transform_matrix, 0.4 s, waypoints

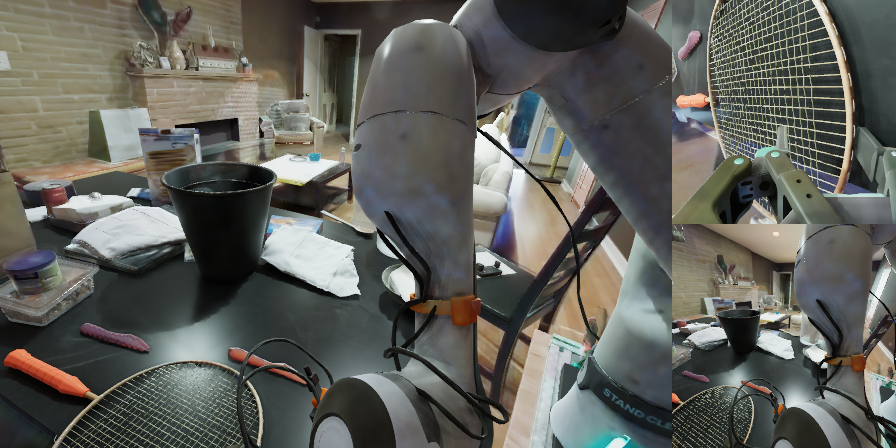R 392 382 32, 81 0 -59, -59 -1 -81, 52. Camera 159 505 522, 52 -74 -41, -80 -59 6
matrix: 0.010 -0.589 0.808 0.392 -1.000 -0.010 0.005 0.382 0.006 -0.808 -0.589 0.032; gripper: 0.052

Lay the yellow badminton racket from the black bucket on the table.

matrix: 0.012 -0.589 0.808 0.372 -1.000 -0.006 0.010 0.378 -0.001 -0.808 -0.589 0.045
